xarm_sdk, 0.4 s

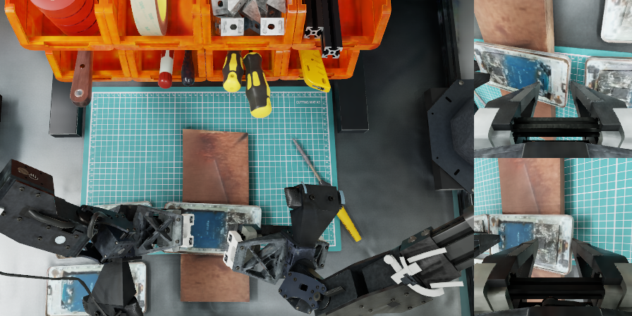R -153 -57 50, 41 37 -83, -4 -91 -42, 42. L -148 79 40, 0 -39 -92, 4 92 -39, 40. Camera -151 -9 689, 18 -4 -98, -2 -100 3
right.set_servo_cartesian([-152.7, -56.8, 50.3, -153.2, -21.2, -12.7])
right.set_gripper_position(640)
left.set_servo_cartesian([-148.1, 79.2, 40.0, -157.0, 0.6, 178.1])
left.set_gripper_position(600)

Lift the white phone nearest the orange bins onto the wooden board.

right.set_servo_cartesian([-147.7, -73.0, 59.3, -153.9, -22.5, -12.3])
right.set_gripper_position(634)
left.set_servo_cartesian([-147.6, 81.0, 52.4, -154.7, -0.2, 178.6])
left.set_gripper_position(589)
